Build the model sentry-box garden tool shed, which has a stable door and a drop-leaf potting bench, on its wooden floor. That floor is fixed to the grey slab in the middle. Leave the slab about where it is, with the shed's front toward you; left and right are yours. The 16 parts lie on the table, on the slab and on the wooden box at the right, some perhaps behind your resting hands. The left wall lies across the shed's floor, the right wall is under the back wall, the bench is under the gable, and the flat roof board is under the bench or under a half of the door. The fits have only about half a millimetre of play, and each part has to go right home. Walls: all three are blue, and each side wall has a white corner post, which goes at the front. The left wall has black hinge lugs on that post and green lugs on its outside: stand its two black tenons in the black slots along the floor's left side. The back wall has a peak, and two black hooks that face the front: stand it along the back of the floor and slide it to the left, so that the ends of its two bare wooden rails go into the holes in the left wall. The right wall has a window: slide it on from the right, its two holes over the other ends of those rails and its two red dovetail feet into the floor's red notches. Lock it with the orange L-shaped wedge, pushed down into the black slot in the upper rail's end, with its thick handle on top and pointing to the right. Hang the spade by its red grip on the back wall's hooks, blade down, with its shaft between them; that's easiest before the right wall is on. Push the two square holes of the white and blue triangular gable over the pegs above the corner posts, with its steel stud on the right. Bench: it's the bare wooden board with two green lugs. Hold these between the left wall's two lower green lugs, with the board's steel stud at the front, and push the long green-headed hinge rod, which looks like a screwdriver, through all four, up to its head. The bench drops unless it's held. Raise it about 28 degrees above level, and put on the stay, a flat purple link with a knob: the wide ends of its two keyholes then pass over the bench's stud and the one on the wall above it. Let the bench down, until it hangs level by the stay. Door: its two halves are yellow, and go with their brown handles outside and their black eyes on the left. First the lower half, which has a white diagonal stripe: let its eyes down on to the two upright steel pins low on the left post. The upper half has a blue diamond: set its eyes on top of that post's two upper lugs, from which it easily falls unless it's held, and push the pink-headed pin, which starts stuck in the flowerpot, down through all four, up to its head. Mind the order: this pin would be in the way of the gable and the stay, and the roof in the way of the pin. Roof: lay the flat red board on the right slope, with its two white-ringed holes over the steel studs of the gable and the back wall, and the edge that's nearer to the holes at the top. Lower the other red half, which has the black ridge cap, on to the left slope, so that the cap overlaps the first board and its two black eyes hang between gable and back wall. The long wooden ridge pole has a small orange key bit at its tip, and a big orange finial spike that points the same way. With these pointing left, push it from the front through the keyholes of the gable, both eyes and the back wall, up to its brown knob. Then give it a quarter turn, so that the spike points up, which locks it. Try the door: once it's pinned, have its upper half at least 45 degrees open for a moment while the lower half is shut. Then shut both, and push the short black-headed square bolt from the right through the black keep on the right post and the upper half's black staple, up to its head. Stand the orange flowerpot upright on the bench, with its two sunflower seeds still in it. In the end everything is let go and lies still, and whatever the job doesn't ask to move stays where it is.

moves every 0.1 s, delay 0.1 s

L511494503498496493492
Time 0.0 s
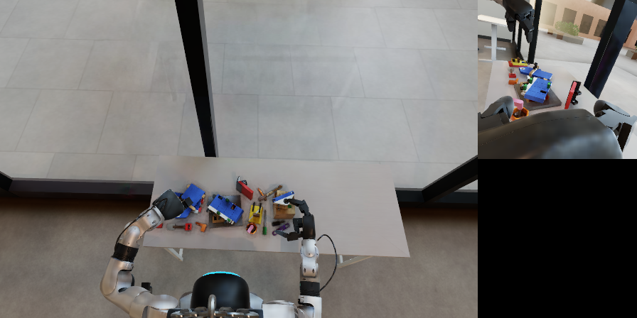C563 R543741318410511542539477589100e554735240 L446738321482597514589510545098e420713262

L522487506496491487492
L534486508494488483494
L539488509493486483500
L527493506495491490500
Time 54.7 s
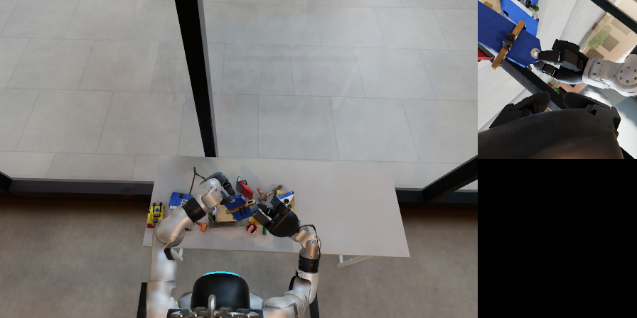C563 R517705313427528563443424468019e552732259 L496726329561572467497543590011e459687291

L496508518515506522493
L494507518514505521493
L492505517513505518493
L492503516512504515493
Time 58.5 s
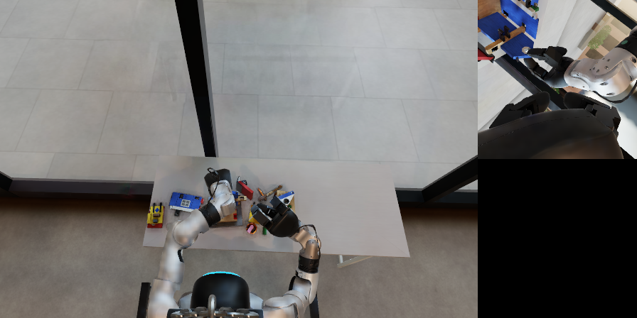C563 R517705313427528563443424468019e552732259 L493733336530594483498519598010e467690290

hold
L498501500
L498503500
L497503500
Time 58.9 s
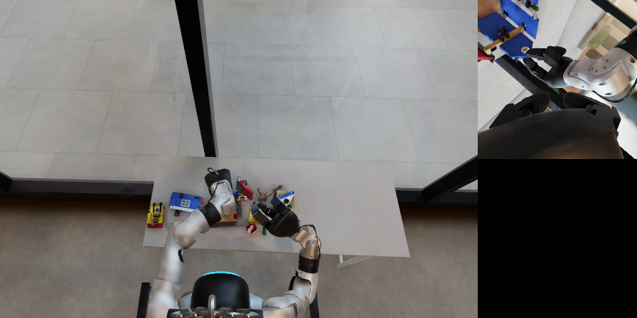C563 R517705313427528563443424468019e552732259 L493733336531593483497519598010e467690290

L498503500
hold
hold
L499500500
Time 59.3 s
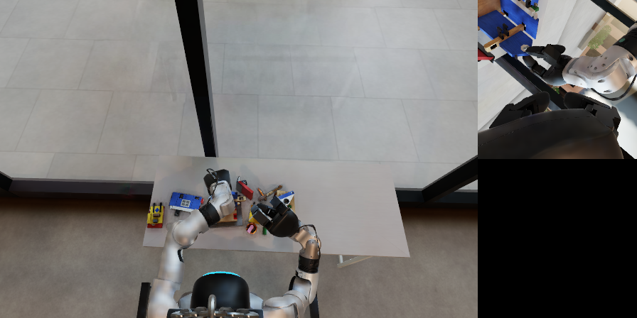C563 R517705313427528563443424468019e552732259 L493734336531594483497519598010e467691290

hold
L498500500
L497500499
L496500499
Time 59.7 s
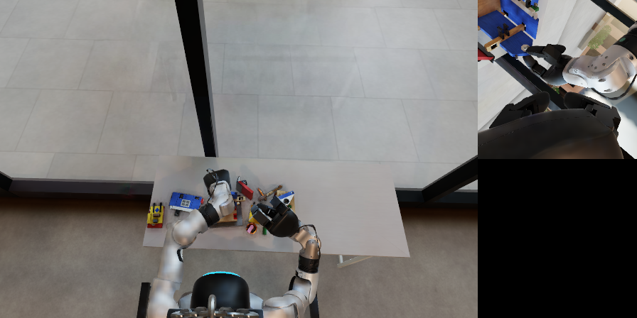C563 R517705313427528563443424468019e552732259 L492734336530594483498519598010e466691290

L495500499
L495500499
L495500499
L496500499
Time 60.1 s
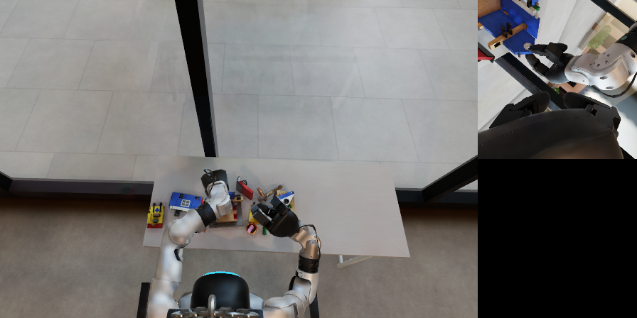C563 R517705313427528563443424468019e552732259 L490734336530594483497519598010e464690291

L496500499
L496500499
L496501499
L497501499
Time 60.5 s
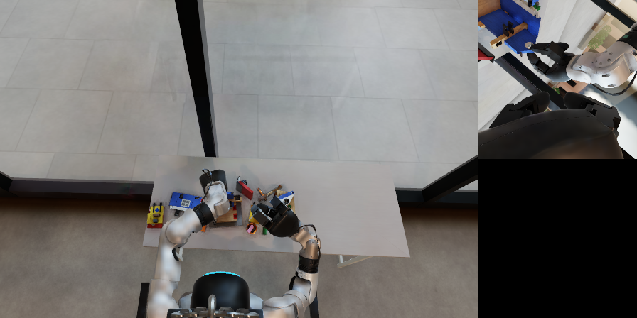C563 R517705313427528563443424468019e552732259 L489734336530594483499518598010e462690291

L498501500
hold
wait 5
L498500499500500499493
L498498499501500497493
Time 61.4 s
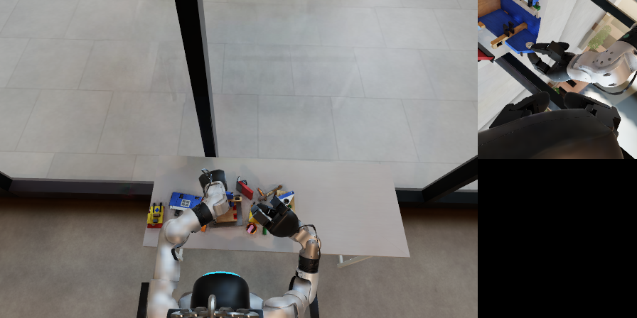C563 R517705313427528563443424468019e552732259 L489734336531594483498518598010e461690291

L499498499
hold
L501499499
hold
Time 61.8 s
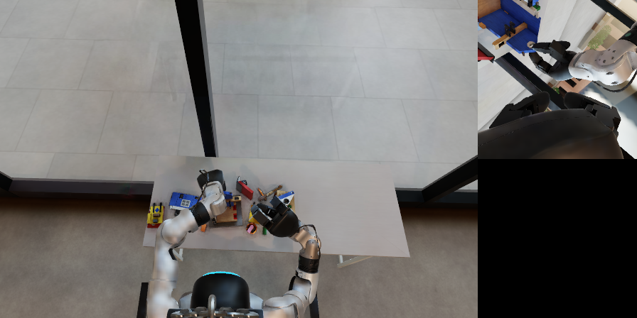C563 R517705313427528563443424468019e552732259 L488734336533593484498518598010e459690291

L500500499
L499500499
L498500499
L498500499
